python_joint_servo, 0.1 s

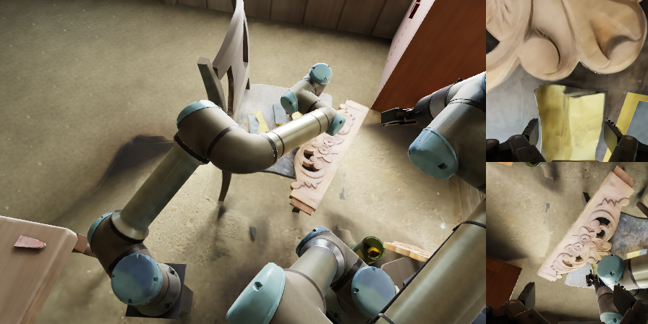R joints 46 -127 110 -96 -71 -42, 376 -354 428, 49 0 -87, -4 100 -3, 88. L joints 44 -31 51 -117 -77 -59, 743 -184 19, 25 7 -97, -26 97 0, 75. Camera -102 36 994, 51 1 -86, 5 -100 2
right.servo_j([0.798, -2.220, 1.927, -1.677, -1.233, -0.730])
right.gripper.move(0.088)
left.servo_j([0.773, -0.549, 0.885, -2.049, -1.350, -1.028])
left.gripper.move(0.075)

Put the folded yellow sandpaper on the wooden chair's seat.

left.servo_j([0.774, -0.541, 0.887, -2.061, -1.350, -1.027])
